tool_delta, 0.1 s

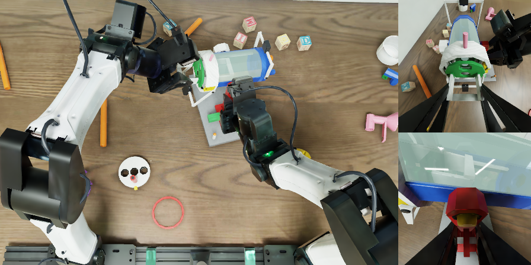R 108 756 346, -23 50 83, 96 0 26, 27. L -7 682 371, 71 68 19, 24 1 -97, 50. Camera 856, 3 95 32, 100 -4 0

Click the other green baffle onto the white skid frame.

R500500500500500500473 L505500504501499497458
